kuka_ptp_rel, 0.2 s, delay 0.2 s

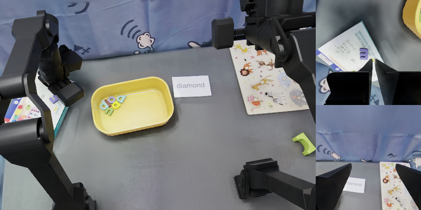R joints 1 71 73 -44 1 0, 354 -231 283, 75 -2 -66, -1 -100 2, 85. L joints 2 113 91 -74 -10 54, 344 269 91, -12 17 -98, -80 -59 -1, 5. Camera -22 42 784, 37 -7 -93, -16 -99 1

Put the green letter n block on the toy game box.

L: PTP_REL {A1 -7.26, A2 -3.40, A3 -7.70, A4 5.40, A5 2.87, A6 -14.04}
L: GRIP(11.8)
